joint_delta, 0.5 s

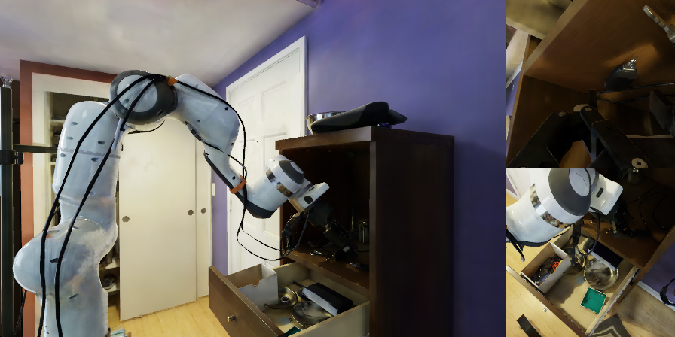R joints -14 8 8 -121 -63 147 93, 659 -129 274, 46 -52 -72, 75 66 0, 54. Camera 100 -621 511, 45 90 -1, 90 -45 0

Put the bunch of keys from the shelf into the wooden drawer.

R500509502507513506484501
